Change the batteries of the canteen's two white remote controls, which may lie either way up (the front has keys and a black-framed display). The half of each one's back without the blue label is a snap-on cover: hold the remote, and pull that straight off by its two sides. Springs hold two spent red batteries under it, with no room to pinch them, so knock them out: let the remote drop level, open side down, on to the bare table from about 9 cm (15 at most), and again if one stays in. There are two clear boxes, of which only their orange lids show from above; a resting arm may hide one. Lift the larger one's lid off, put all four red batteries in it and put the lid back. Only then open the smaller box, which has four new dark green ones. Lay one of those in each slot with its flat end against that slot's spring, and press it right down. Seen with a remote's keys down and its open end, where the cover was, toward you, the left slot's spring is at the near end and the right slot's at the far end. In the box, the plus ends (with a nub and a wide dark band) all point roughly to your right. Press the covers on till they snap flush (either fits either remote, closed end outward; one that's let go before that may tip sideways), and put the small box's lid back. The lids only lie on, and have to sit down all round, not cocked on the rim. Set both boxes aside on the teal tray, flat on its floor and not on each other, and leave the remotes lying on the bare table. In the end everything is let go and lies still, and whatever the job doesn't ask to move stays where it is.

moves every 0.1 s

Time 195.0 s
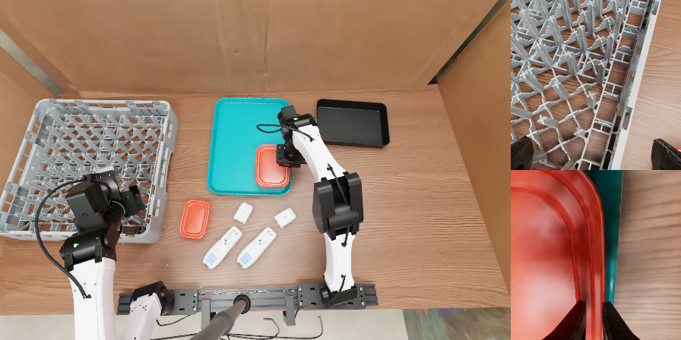C568 R526722343498600498600502498008 L408681307481574565596501528072

R501493502
R500494502
R500496501
R499497501
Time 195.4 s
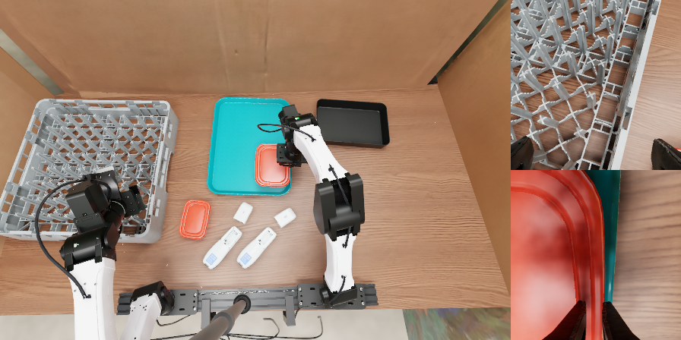C568 R527721343497600499600503498008 L408681307481574565596501528072

hold
hold
hold
R499500501501500500514
R499500501501500500514
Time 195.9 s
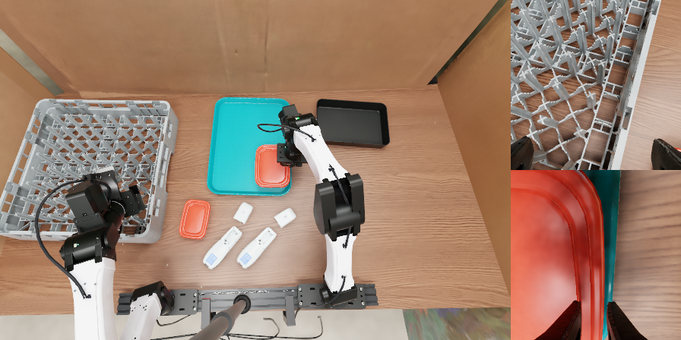C568 R527720343497600500600503498017 L408681307481574565596501528072

R499500500500500500508
R500500500
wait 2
R498490505503500501500
R497481509506500501500
R498470509506500501500
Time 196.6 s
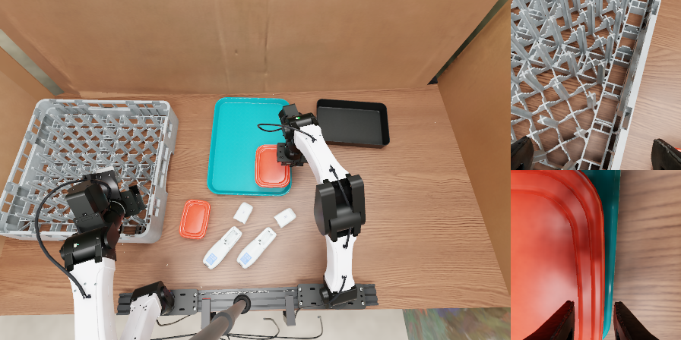C568 R526719344497600501600503498021 L408681307481574565596501528072

R499463508505500501500
R499460506504500501500
R499462505503500501500
R499474505
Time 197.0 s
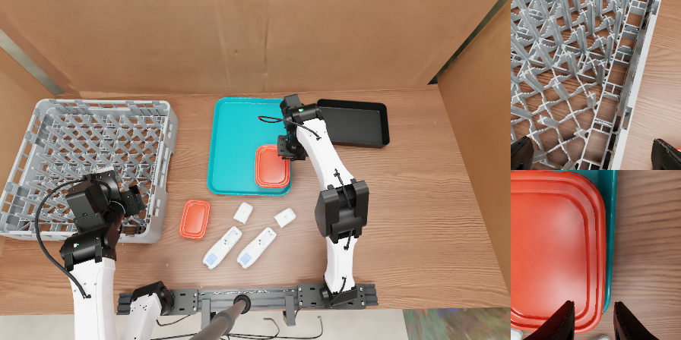C568 R526708344496600503600504498021 L408681307481574565596501528072

R498486506
R499496504
R499498502
R499498503
R499498502
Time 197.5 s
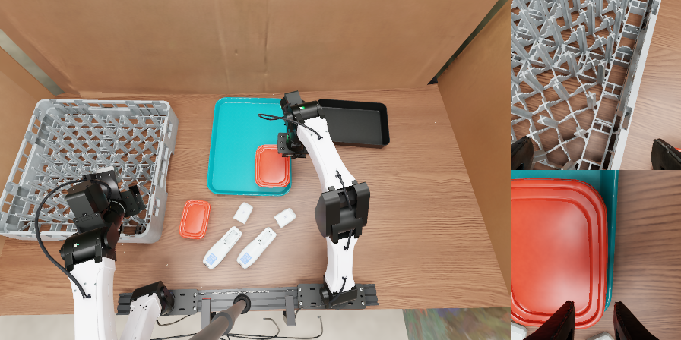C568 R526705345496600505600504498021 L408681307481574565596501528072

R499499502
hold
hold
hold
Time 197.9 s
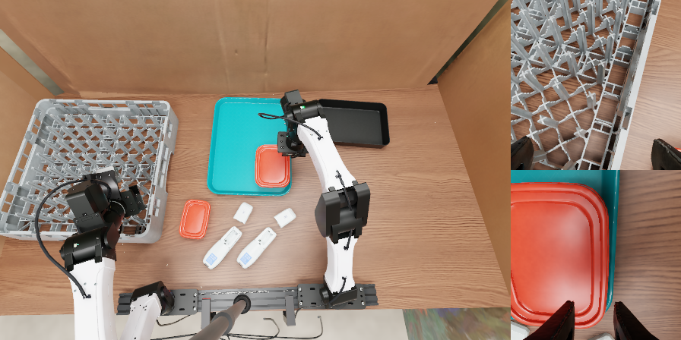C568 R526704346495600506600505498021 L408681307481574565596501528072

R500502500
R500502500
R489512498
R477521495
R479523493
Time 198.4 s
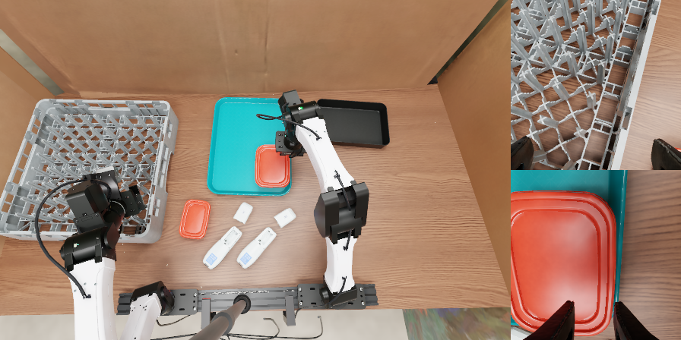C568 R523706347495600508600506499021 L408681307481574565596501528072

R475530487496500498500
R476533488497501498500
R483530489496502498500
R488532488495502498500
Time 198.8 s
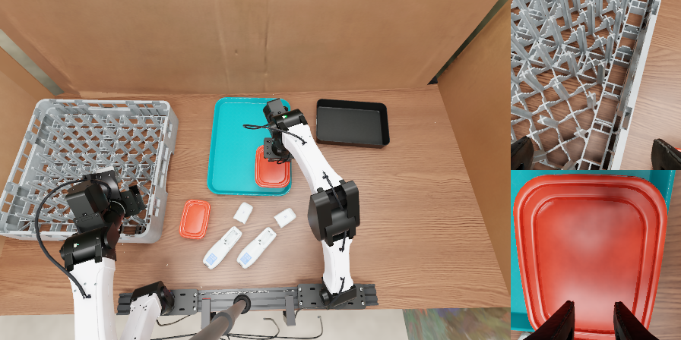C568 R515711345494599508600506501021 L408681307481574565596501528072

R492534492496503498500
R496533491495502497500
R498532489495502497500
R500533491495501497500
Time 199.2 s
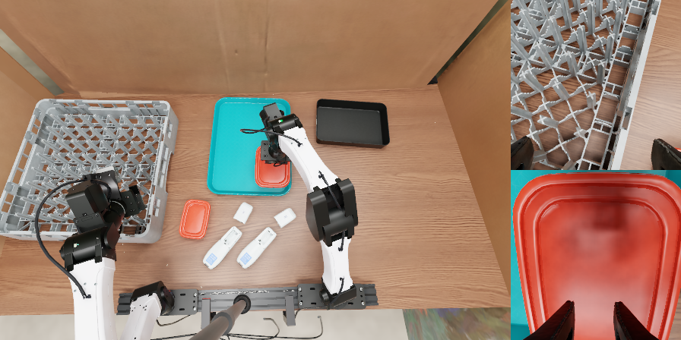C568 R513716345493599509600507500021 L408681307481574565596501528072

R501528491495501497500
R502527489494501497500
R502528488494501497500
R502529488493501496500
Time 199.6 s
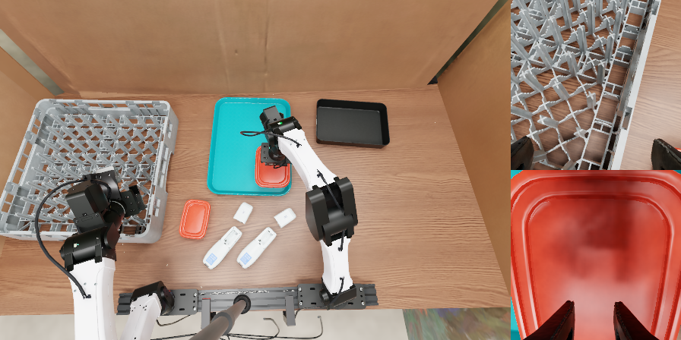C568 R513719344494599508600507499021 L408681307481574565596501528072

R503529488493501496500
R503528488493501496500
R502524488494501497500
R502524489493501496500
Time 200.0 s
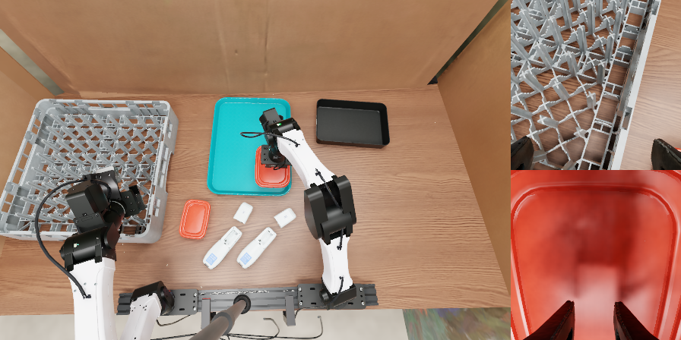C568 R514721343494600505600506499021 L408681307481574565596501528072

R502525489491501495500
R502523490492501495500
R500519494494500496500
R500518494495500497500
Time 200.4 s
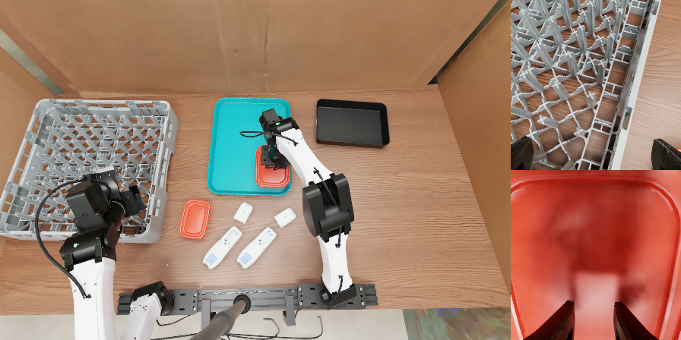C568 R514723343496600502600504499021 L408681307481574565596501528072

R500518494495500497500
R500518494496500497500
R500518494496500497500
R500518493496500497500
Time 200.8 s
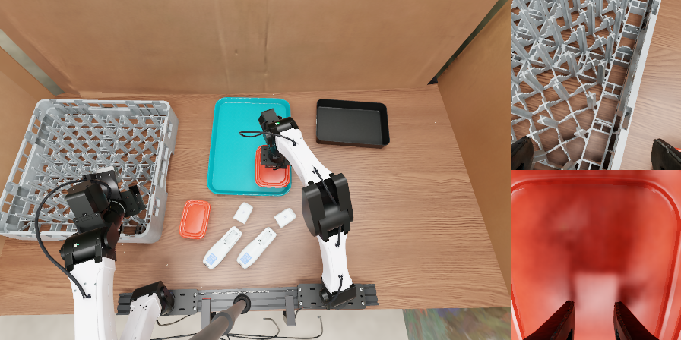C568 R514723343497600502600503499021 L408681307481574565596501528072

R501517493495500497500
R501517492495501498500
R501517493496501498500
R501517493496501498500
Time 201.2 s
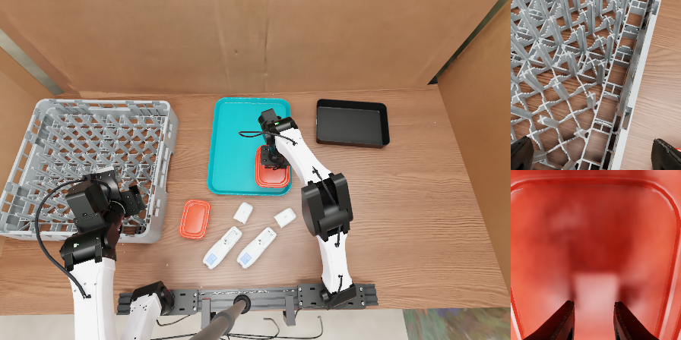C568 R514723343497600502600503499021 L408681307481574565596501528072

R501517492495500498500
R500503499499500500500 L512507497495502499460
R500489505503500501500 L525513495490505499460
R499480510505500502500 L530515495488506499471
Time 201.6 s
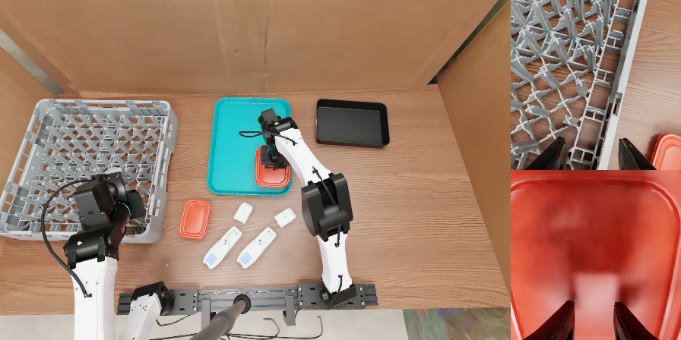C568 R514722343497600502600503499021 L413685305485579560597501523030

R498472514508500503500 L530514496487506500489
R497467516509500504500 L531513496487505501495
R498470512508500503500 L525508498490503501500
R500464509507500503500 L525508498490503501500
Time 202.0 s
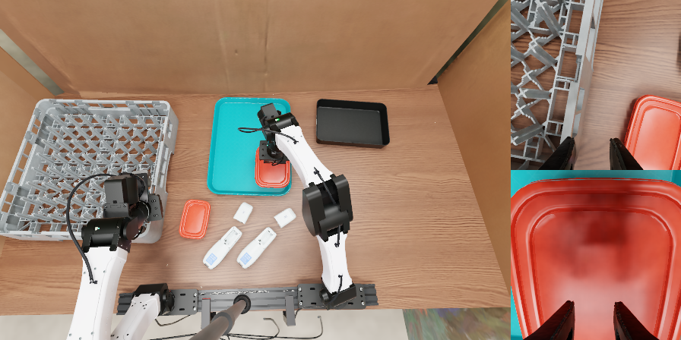C568 R512718346495600506600505499021 L424692303492588547599503513023

R502460505506500502500 L528509497488503501500
R501461506506500502500 L525508498490503501500
R514464503506500502500 L526510498490503500500
R527467498506500502500 L529511497488504500500
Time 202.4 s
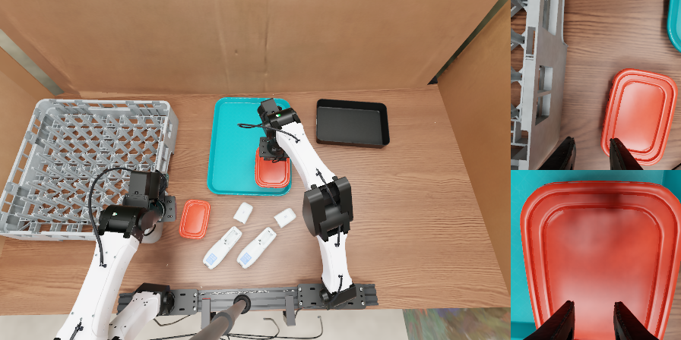C568 R513712346495600507600505499021 L434697301495594533600503505023

R529469495505500502500 L527509498490504500500
R522473495505500502500 L529510498489504500500
R510480495504499502500 L532511496488505500500
R505486494502498501500 L530510497489504499500
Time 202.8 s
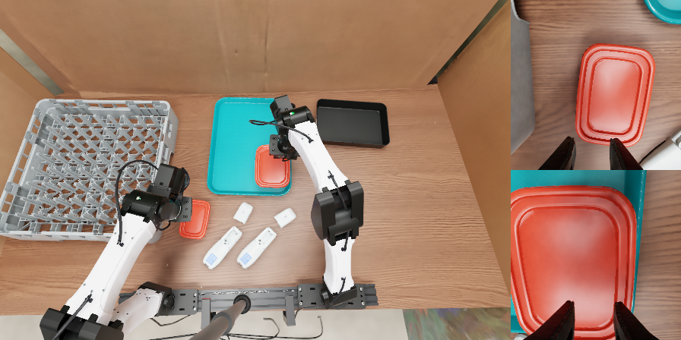C568 R520708346495600509600505497021 L443702299496598519600504497023

R503487495502498501500 L531513496489504498500
R502486496503499501500 L533513496489504498500
R502486497503499502500 L530512496490504498500
R502487497503499502500 L525512496491503498500
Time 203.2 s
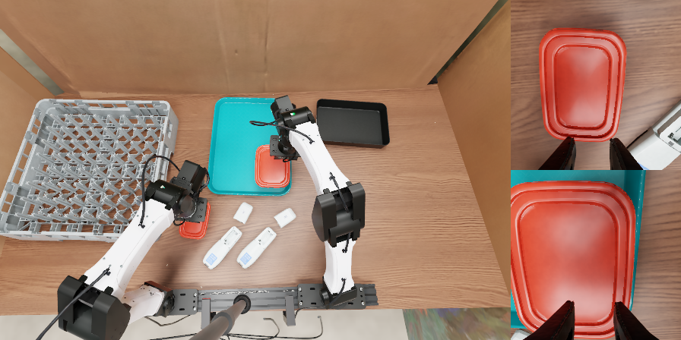C568 R520707345494599509600506498021 L452707298497600507600503491023

R501490499 L521511498493502498500
R500496500 L519511498494502498500
L516509498495502498500
R500503501 L512508499497501498500
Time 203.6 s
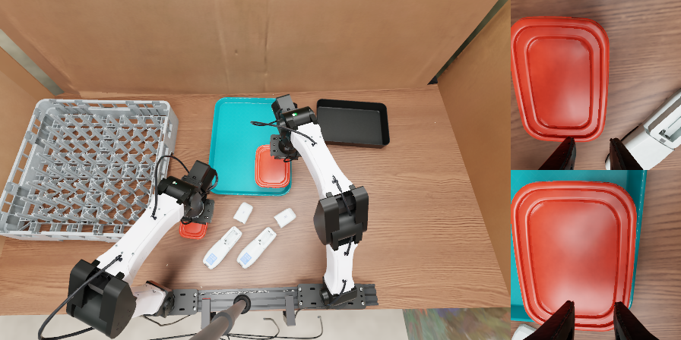C568 R520705345493599511600507500021 L455711296498600501599502489023

R500502501 L510507501
L508508501
L507510499
L506512497497501500500
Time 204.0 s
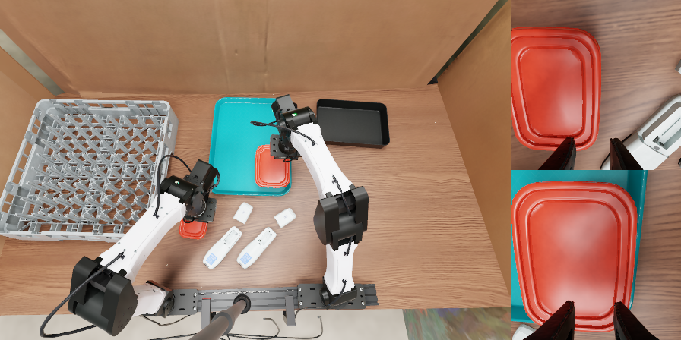C568 R520705345493599511600507500021 L457712298499600502599501488023

L504515494496501500500
L503514494496501500500
L503510494497500500500
L503508494
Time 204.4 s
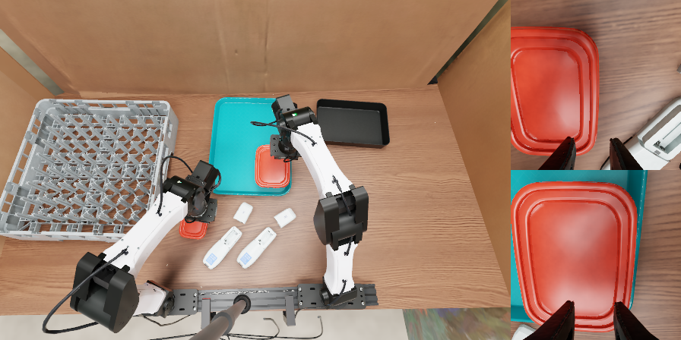C568 R520705345493599511600507500021 L457714298499600501599501488023

L503507494
L503507494
L503507495
L502506496
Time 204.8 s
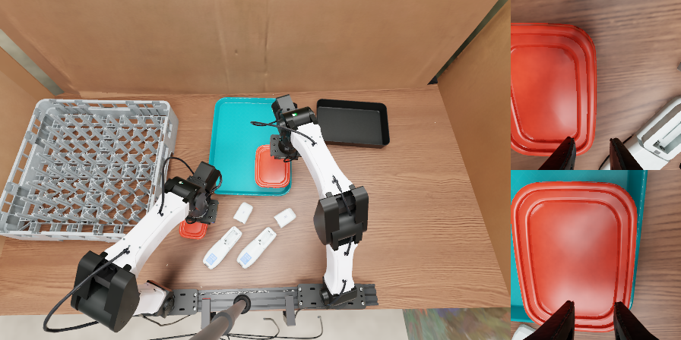C568 R520705345493599511600507500021 L458716297499600500599501488023

L501503497
L500501498
hold
hold
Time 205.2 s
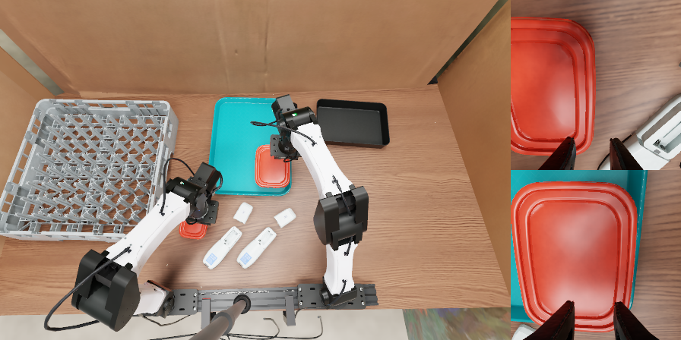C568 R520705345493599511600507500021 L458716296499600499599501488023

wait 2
R512496493504502498500 L499507501
R524490486508504497500 L498515501
R536482477510505496500 L496520500
R529477484510504496500 L496515499
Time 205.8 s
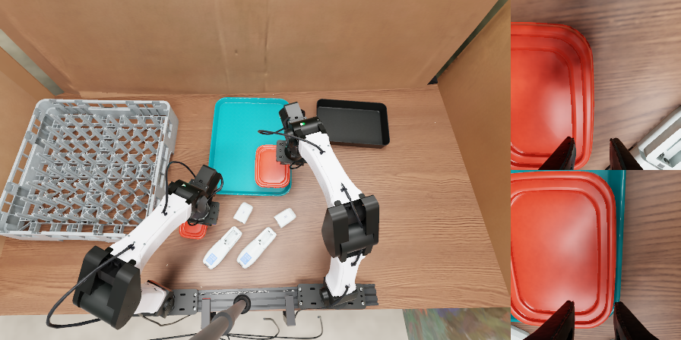C568 R526704341494598517600507497021 L458721296500600499599500488023

R530476485511504495500 L496512499
R532483482511504494500 L497511501
R538484476511504494500 L496514501
R530484483509503495500 L496510500
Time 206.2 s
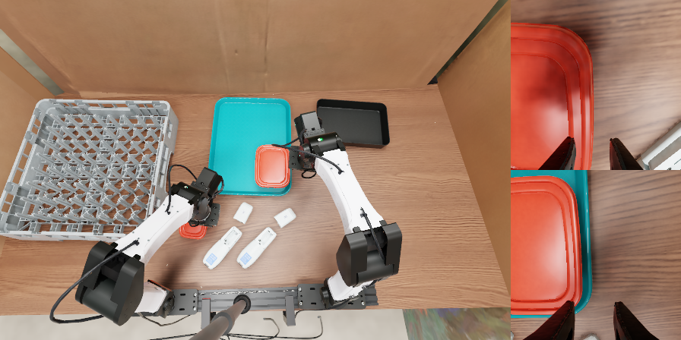C568 R533700337496596528600506493021 L458724296500600500599500488023

R530482484510503494500 L496510500
R532485482511503494500 L496511501
R539484476511505493500 L496514501
R530485483509504494500 L496510500
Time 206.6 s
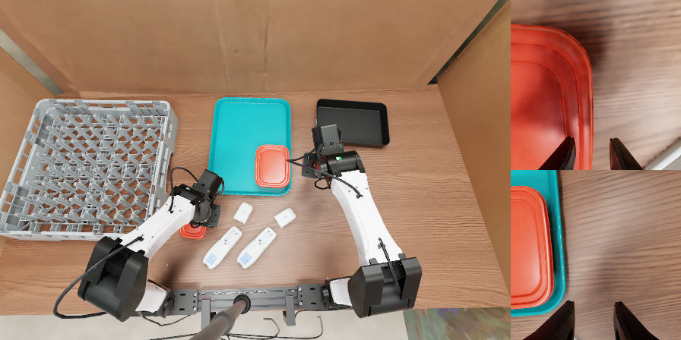C568 R544693331501591540599504489021 L458728296500600499599500489023

R529486484509503494500 L496505500
R531489482509503494500 L496501501
R538487476511504493500 L496501501
R528487482509503494500 L497501501
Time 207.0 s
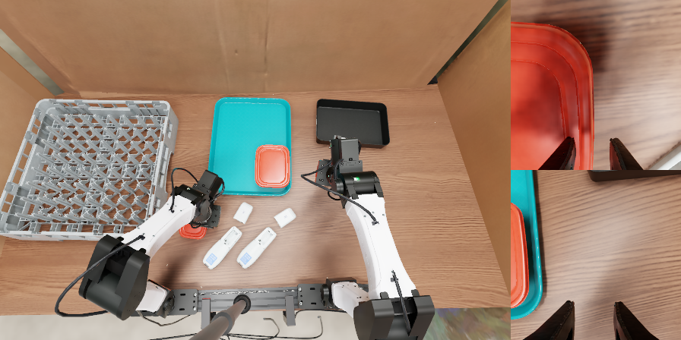C568 R554689326506586551599503485021 L458729296500600499599500489023

R527487482508503494500 L497501501
R530490481508503494500 L497501501
R534489478509504494500 L498501501
R525489483508502495500
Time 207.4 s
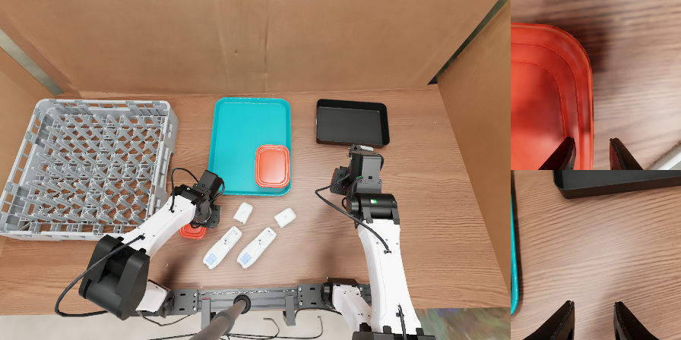C568 R564684321512579560598500479021 L458729296500600499599500487023

R519492486506501496500
R517496487505500497500
R515497487504500497500
R511496489504500498500
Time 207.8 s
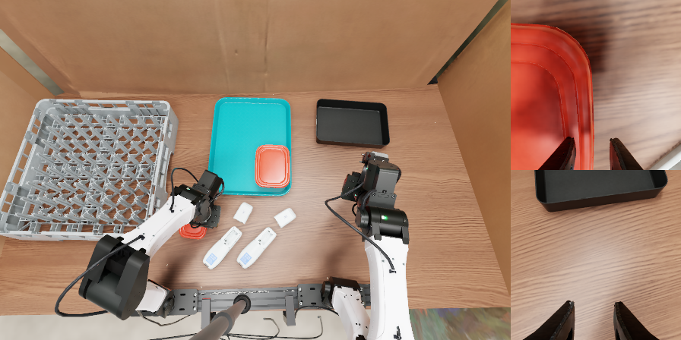C568 R570681317517574565597499476021 L458729296500600499599500487023

R508498491503499498500
R507500492502499499500
R506500493502499499500
R505500494502499499500
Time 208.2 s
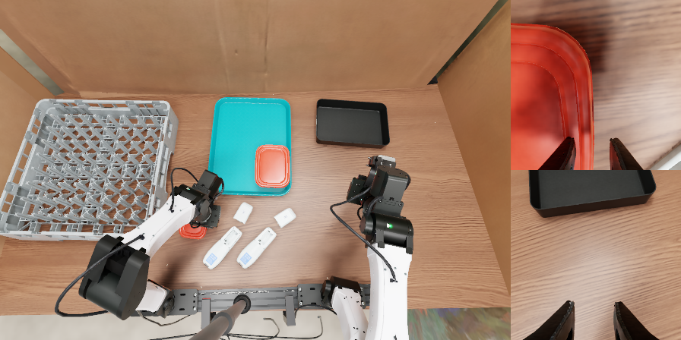C568 R574679315518572567597499475021 L458729296500600499599500487023

R505500494502500499500
R505500493502500499500
R503501495
R500502496
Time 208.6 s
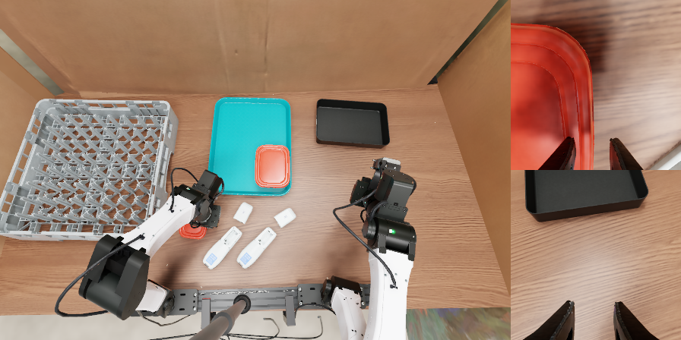C568 R575678314519570569597498474021 L458729296500600499599500487023

R499504498
R499504498
R499504498
R499503498
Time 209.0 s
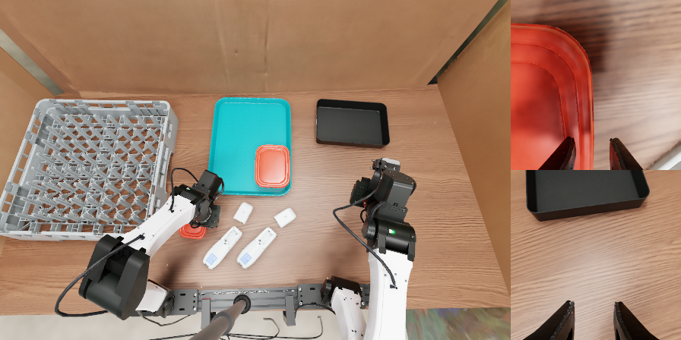C568 R575679314519570569597498475021 L458729296500600499599500487023

R500502498
hold
hold
hold
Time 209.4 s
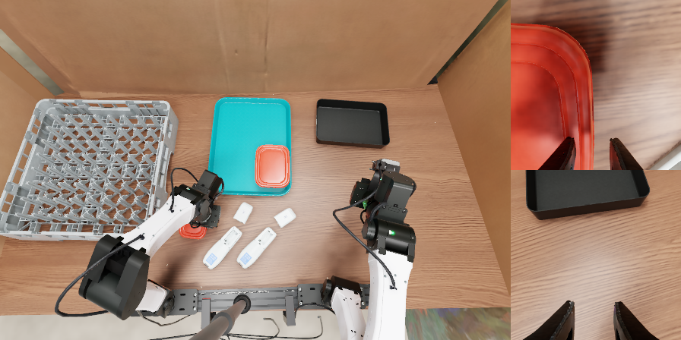C568 R575679314519570569597498475021 L458729296500600499599500487023

L499500500500500501485
L499500500500500501485
L500500499499500500494
hold
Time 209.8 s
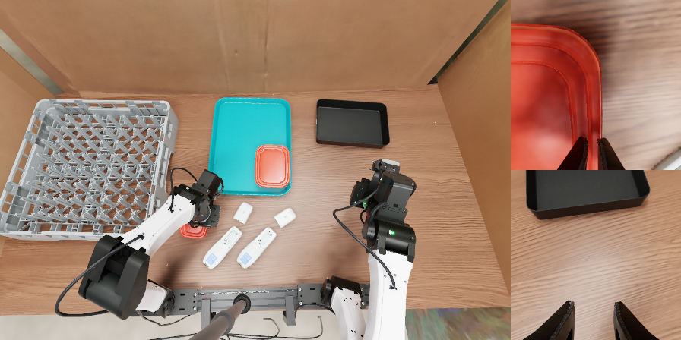C568 R575679314519570569597498475021 L457729296499600499599501488009

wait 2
L504493505502500499500
L506485511505500498500
L506475510505500498500
L506466509504500497500
L500466509504500497500
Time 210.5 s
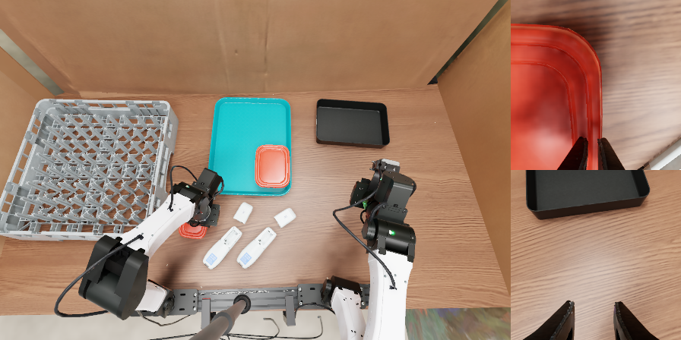C568 R575679314519570569597498475021 L457726296499600497599501488009

L495469510505500497500
L492473509505501497500
L496477508505501497500
L498478508505502497500
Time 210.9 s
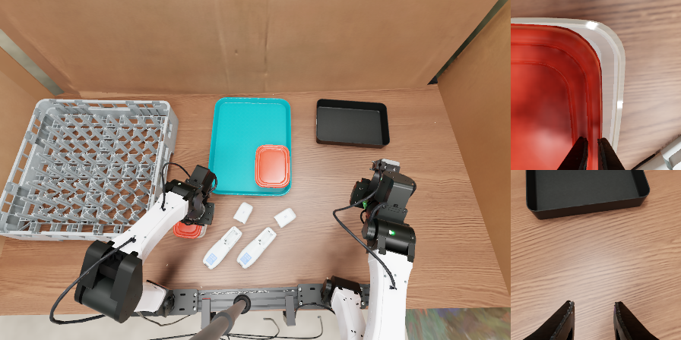C568 R575679314519570569597498475021 L453724296498600496599501489009

L499478508505502498500
L498478508505501498500
L497477509505501497500
L497477508505501497500
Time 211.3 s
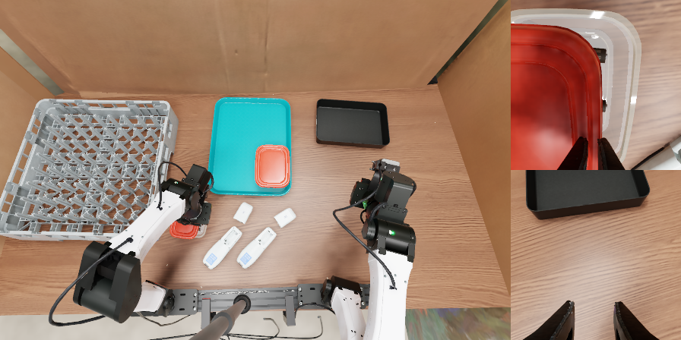C568 R575679314519570569597498475021 L451723295497600494599502488009

L497477508506501497500
L501479509506501497500
L503480509506501497500
L504481508506501498500
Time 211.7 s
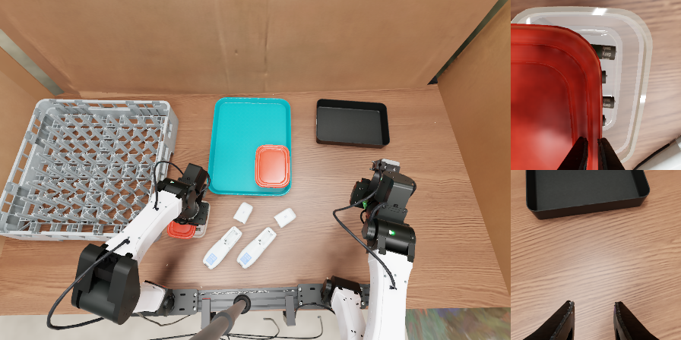C568 R575679314519570569597498475021 L449722295498600494599502488009

L504481508506501498500
L504481509506501498500
L505481509506501497500
L504485508505501498500
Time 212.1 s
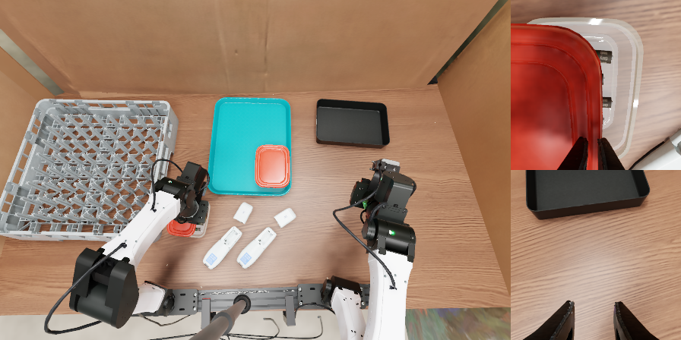C568 R575679314519570569597498475021 L450720297498600497599501488009

L502492503503500499500
L501497500
hold
hold
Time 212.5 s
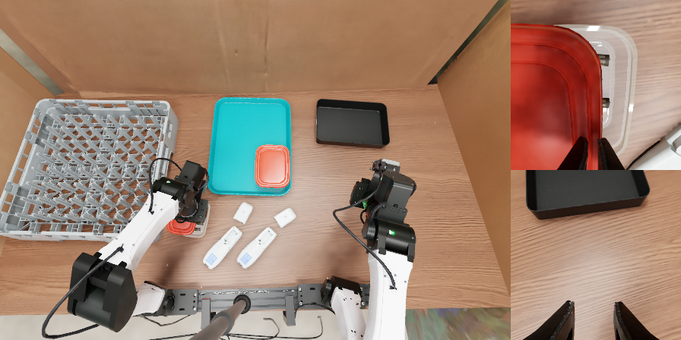C568 R575679314519570569597498475021 L450717298499600499599501488009

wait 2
L500493513
L499487527500499499500
L500488531
L497498533498499499500
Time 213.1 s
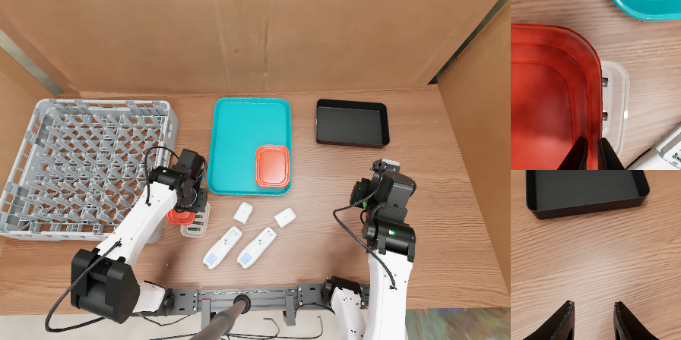C568 R575679314519570569597498475021 L450712306500600502599500489009

L497504534496499500500
L496506541497499499500
L496508542497499499500
L496509542
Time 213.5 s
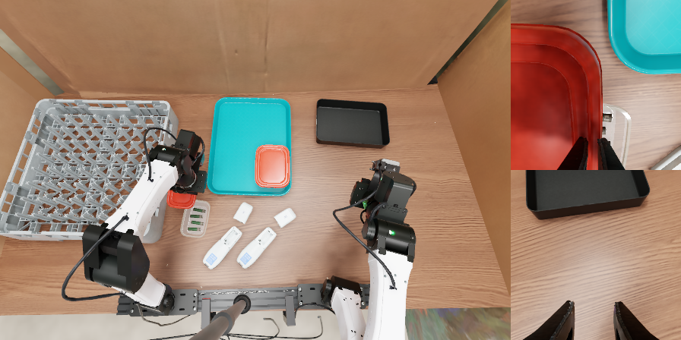C568 R575679314519570569597498475021 L449710319501600502600499491009

L497511542497499499500
L498512528
L497516526
L497520529497499499500
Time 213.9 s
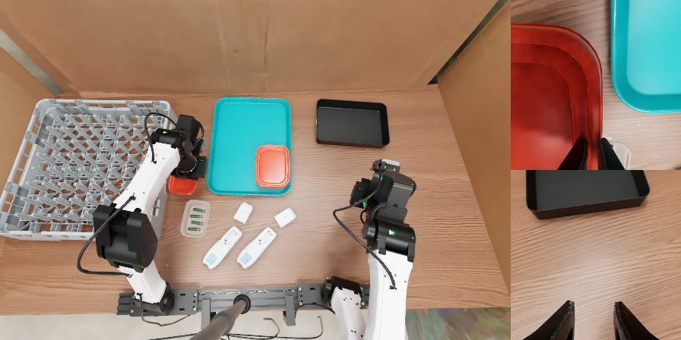C568 R575679314519570569597498475021 L449711331502600502600498493009

L497529527
L497537516496499500500
L498541507496500500500
L499541504
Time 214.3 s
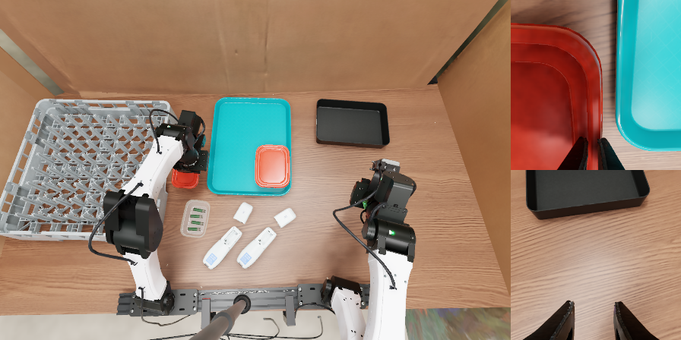C568 R575679314519570569597498475021 L449718337503600503600497494009

L497536497496501500500
L496538491494500501500
L496538492494500501500
L496538492494500501500
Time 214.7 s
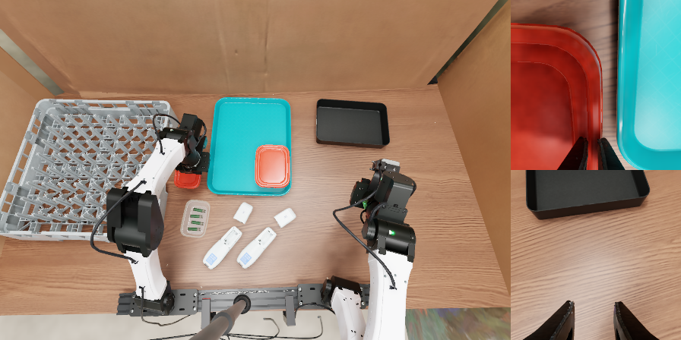C568 R575679314519570569597498475021 L449723338503600504600497494009

L496535491493500501500
L496532490494500501500
L496530491495500501500
L496530491494500501500
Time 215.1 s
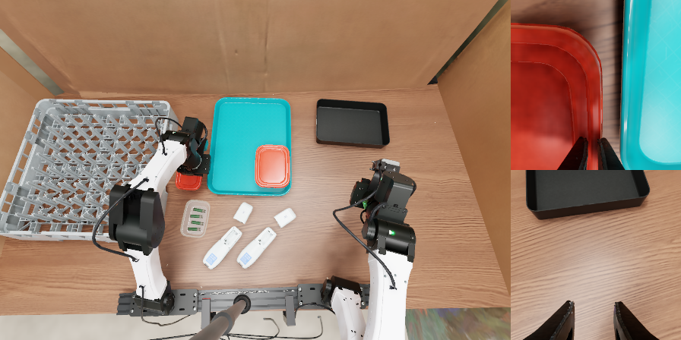C568 R575679314519570569597498475021 L449726338503600504600497494009

L496530491494500501500
L496531491494500501500
L495529490494500501500
L495526490494500501500
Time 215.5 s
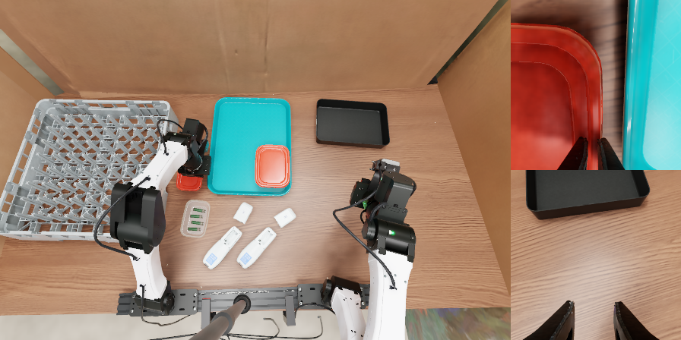C568 R575679314519570569597498475021 L449729338503600503600497494009

L496524491495500501500
L496523491495500501500
L495522490494500501500
L495522490494500501500
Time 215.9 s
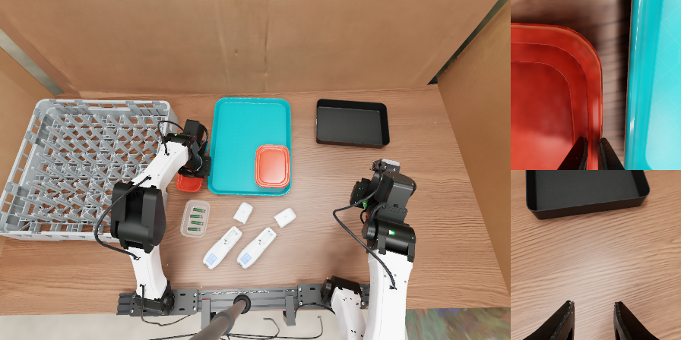C568 R575679314519570569597498475021 L449731337503600502600497494009

L496518492495500501500
L498511496
L499503499
hold
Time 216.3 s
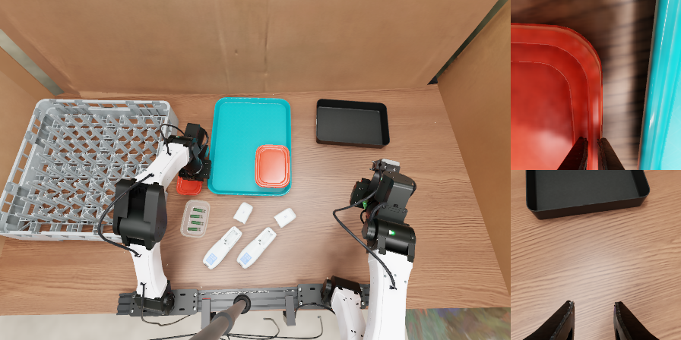C568 R575679314519570569597498475021 L448735336502600499600497494009

hold
hold
hold
L500500500500500500514
L500500500500500500514
